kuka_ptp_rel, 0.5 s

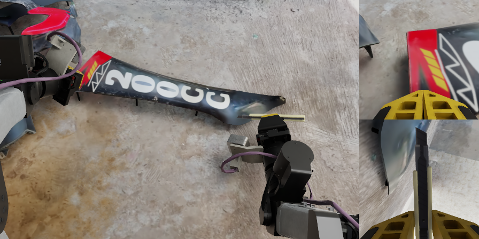R joints -6 85 12 56 -1 -112, 350 -266 93, 95 -9 -30, 31 35 88, 15. L joints 3 109 67 -8 30 26, 473 169 82, 58 -47 -66, -59 -81 5, 0. Camera 4 11 856, 42 -9 -91, -4 -100 8

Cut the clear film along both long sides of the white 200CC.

R: PTP_REL {A1 -0.01, A2 -0.17, A3 0.34, A4 0.70, A5 0.32, A6 -0.18}
R: GRIP(0.0)
